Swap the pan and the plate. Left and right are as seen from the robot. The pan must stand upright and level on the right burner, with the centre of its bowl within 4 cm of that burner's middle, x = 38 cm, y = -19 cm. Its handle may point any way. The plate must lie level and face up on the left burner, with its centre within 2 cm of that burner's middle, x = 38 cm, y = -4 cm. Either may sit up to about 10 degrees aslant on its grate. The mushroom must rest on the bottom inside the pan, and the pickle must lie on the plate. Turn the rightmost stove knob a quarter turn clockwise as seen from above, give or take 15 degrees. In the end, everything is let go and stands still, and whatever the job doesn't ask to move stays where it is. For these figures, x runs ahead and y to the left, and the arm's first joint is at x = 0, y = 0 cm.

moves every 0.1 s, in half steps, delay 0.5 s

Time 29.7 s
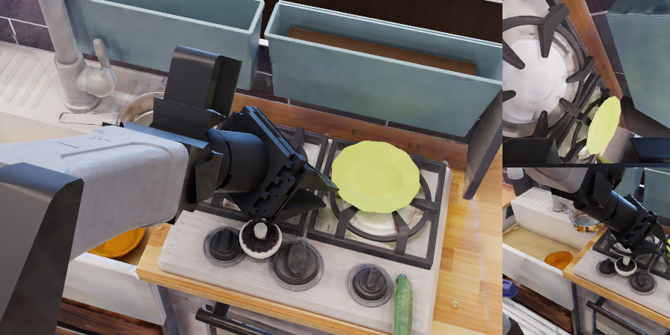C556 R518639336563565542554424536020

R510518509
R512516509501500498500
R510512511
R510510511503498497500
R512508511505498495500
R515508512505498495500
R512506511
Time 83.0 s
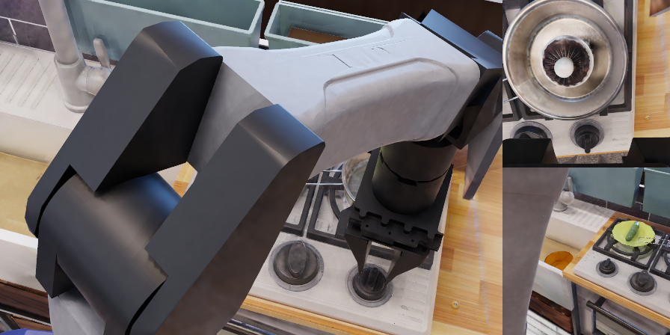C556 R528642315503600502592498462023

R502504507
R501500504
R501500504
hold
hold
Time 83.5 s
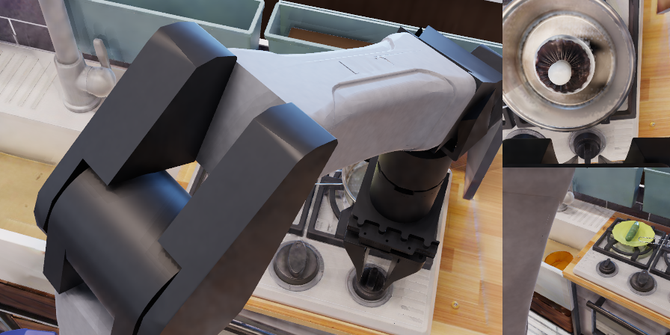C556 R529645315503600502592498462023

hold
hold
hold
hold
hold
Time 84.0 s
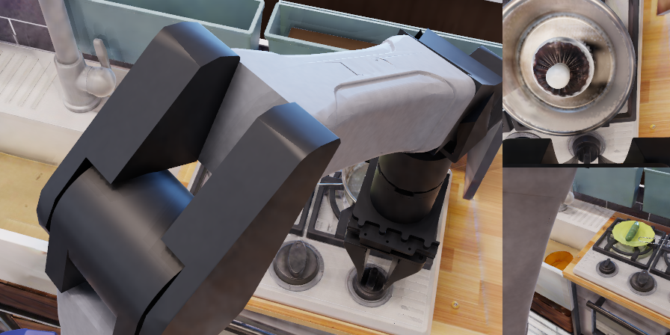C556 R529645316504600503592497462023

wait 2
R498498501502500501478
R498498501502500501478
R499498502500500500491
R502498501501500498495
R502498501501500498495
R502498501501500498495
R502498501502534501495
R502498501504566501495
R502498501505594503495
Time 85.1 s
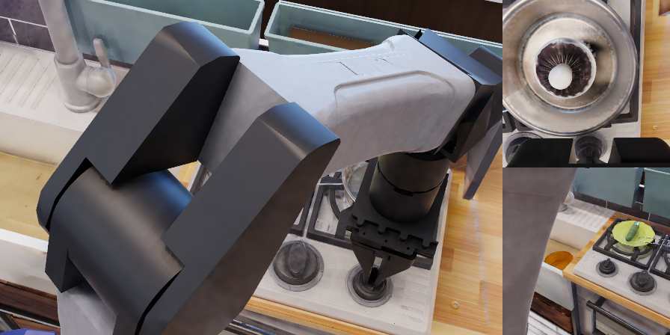C556 R529645316503600503592498461006

R502498501505608505495
R502498501504614507495
R502498499504616507495
R502498499504618507495
R502498499504618507495
R503498497504618507495
R501498496504620507495
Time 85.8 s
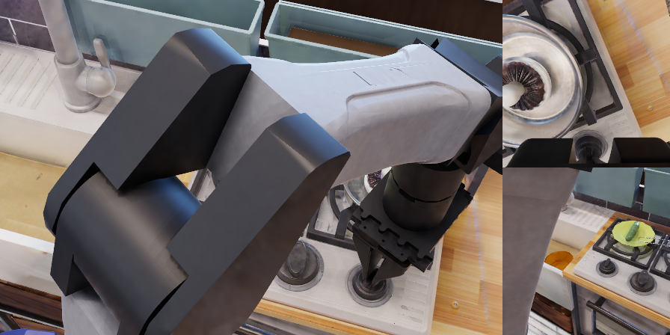C556 R529645316504600504563500423006

R501498496503602505495
R501496496501586504495
R500496494499556504495
R500496494499534502495
R500496494498518501495
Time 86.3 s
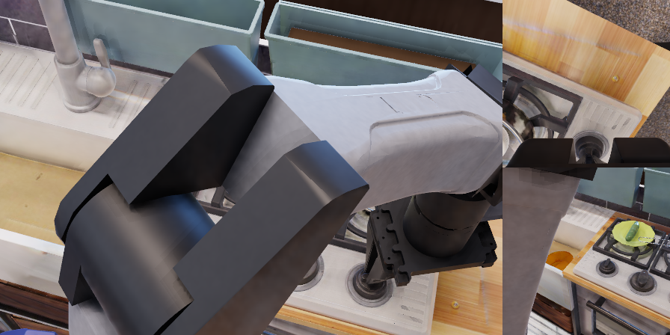C556 R529645317503600504498504400006

R500496494498510499495
R500496494498506499495
R500496494
R500496494
R500496494
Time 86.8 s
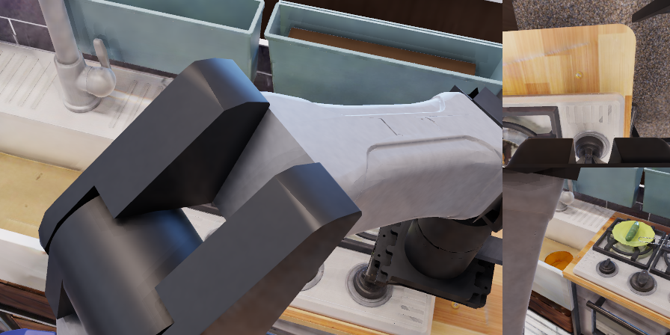C556 R530645317502600504464504407006

R500496494
R500496494
R500496494
R500496494
R500496494
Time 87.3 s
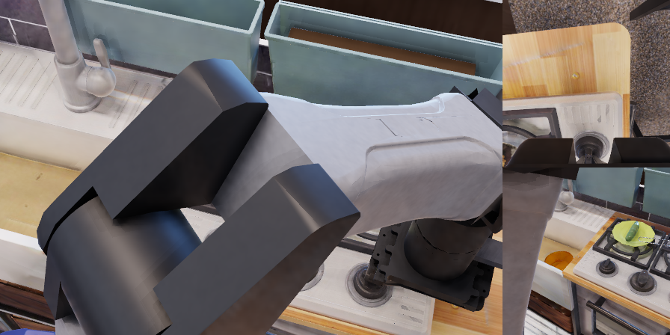C556 R530645317502600503461504408006

R500496494
R499496496
R499496496
R499496496
R501496496500500500535
R501496496500500500535
R502496499500500500530
R499502512502496501508
R497506518504496501500
R498506516
R500506515
R500506515
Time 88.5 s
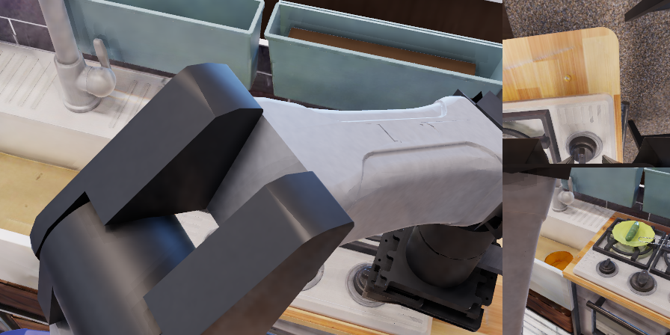C556 R530644314503600501459502409043

R501506511
R506496510
R508486508
R507460506
R501438502
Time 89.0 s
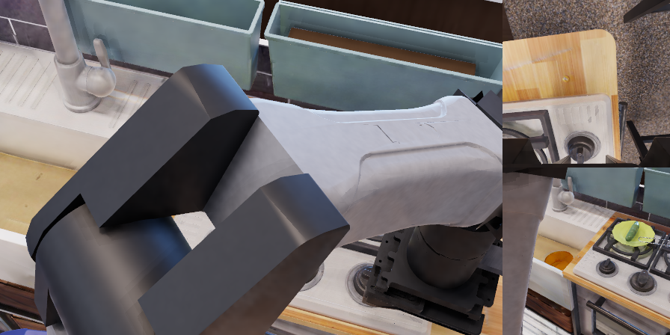C556 R530644315503600501460502408040

R491412487
R480392472497500505500
R477416471497500505500
R474442474
R477472477497500505500
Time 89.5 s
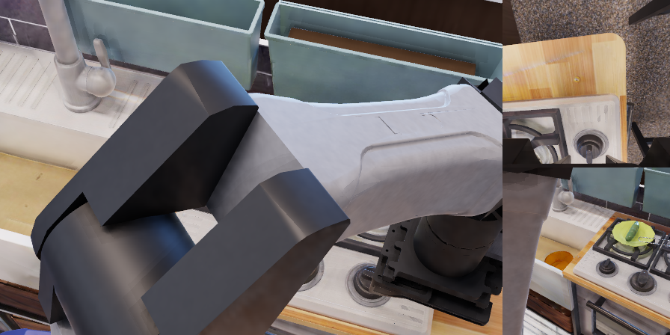C556 R533640317505600503460505408040

R482488481496502507500
R490490485
R493490488
R496490491
R500490494
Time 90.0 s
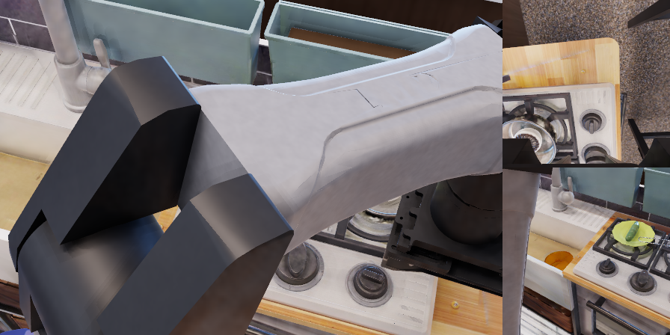C556 R531628316504600503462505408040

R501490498
R502492501
R504494501
R504498501
hold
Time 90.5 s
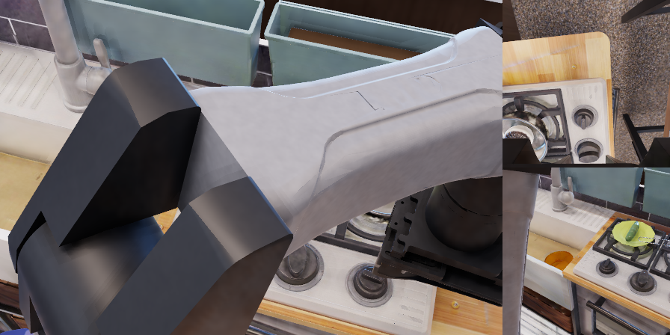C556 R530627314501600501461502408040

hold
hold
hold
hold
hold
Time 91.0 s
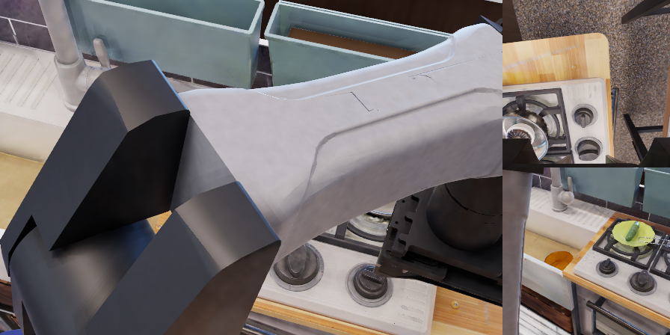C556 R530626314502600502461503408040

hold
hold
hold
hold
hold
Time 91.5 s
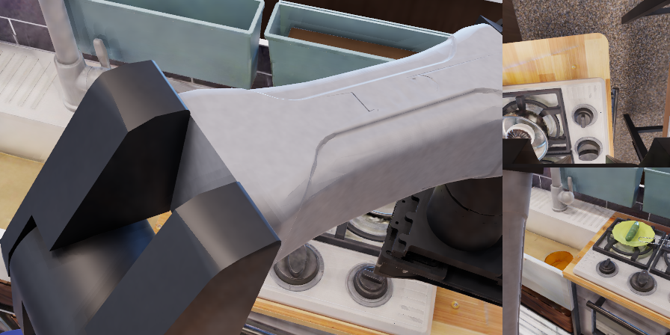C556 R530626314502600502461503408040

hold
hold
hold
hold
hold
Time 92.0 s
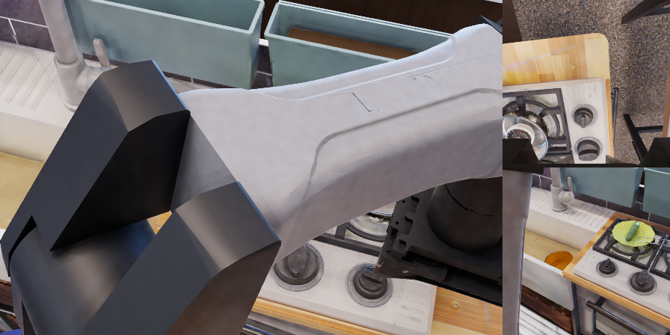C556 R530626314502600502461503408040

done
